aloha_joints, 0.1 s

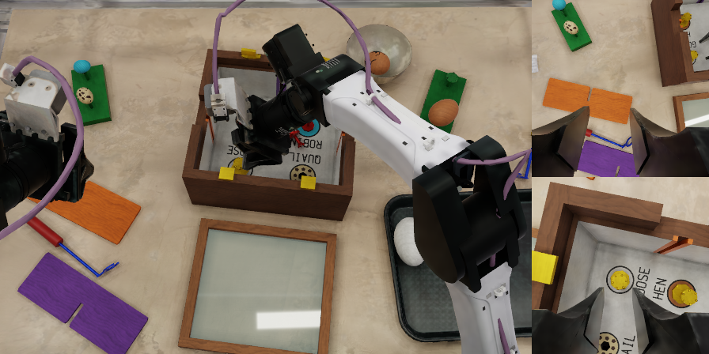R joints 32 128 105 -43 -42 -55, 380 34 76, -10 73 -68, 99 10 -5, 34. L joints -2 62 54 -33 10 9, 309 272 202, 74 -19 -64, -26 -97 -1, 48. Camera 0 2 855, 40 0 -92, -1 -100 0
[-0.034, 1.081, 0.950, -0.572, 0.175, 0.157, 0.53, 0.557, 2.241, 1.832, -0.752, -0.735, -0.951, 0.37]

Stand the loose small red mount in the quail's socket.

[-0.034, 1.081, 0.950, -0.572, 0.175, 0.157, 0.53, 0.554, 2.107, 1.713, -0.623, -0.581, -0.718, 0.38]
